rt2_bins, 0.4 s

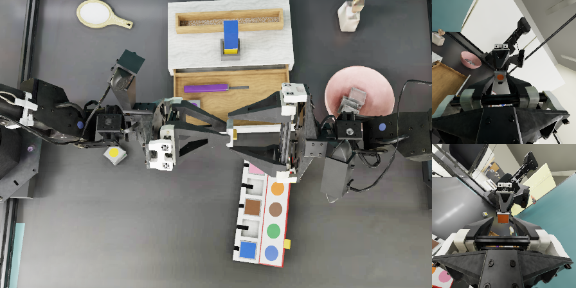R -1 -19 205, 0 100 0, 70 0 71, 49. L 1 7 204, 1 -100 0, -71 -1 71, 32. Camera -164 -9 804, 23 4 -97, 3 -100 -4

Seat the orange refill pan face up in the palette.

0 128 128 128 129 128 128 74 128 128 128 128 128 128 175
